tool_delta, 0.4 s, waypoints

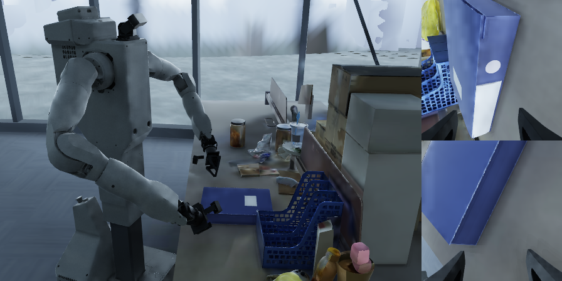R -23 813 1291, 36 58 73, 39 62 -68, 53. L 24 793 1711, 18 48 -86, -9 88 47, 52. Base. Head 19 55. Camera 884, 0 34 94, 100 0 0

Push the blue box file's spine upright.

R491483465501500500507 L517486464497502501508 B500500500
